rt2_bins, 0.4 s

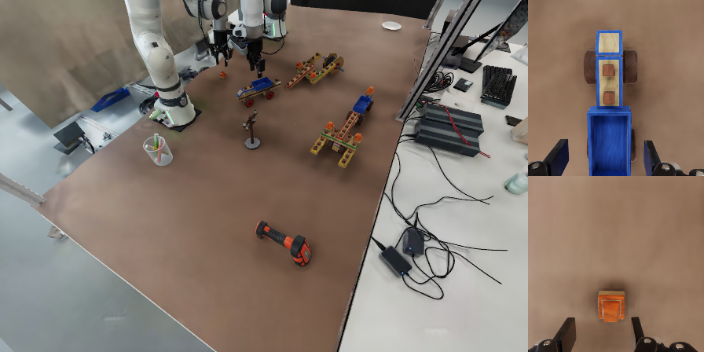R -38 -102 75, 1 -21 -98, 98 17 -2, 53. L 265 -208 157, 0 2 -100, -87 49 2, 69. Camera 821 -1087 765, -29 48 -83, 87 49 -2

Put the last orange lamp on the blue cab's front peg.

0 128 128 128 128 128 128 101 128 128 128 128 128 128 58
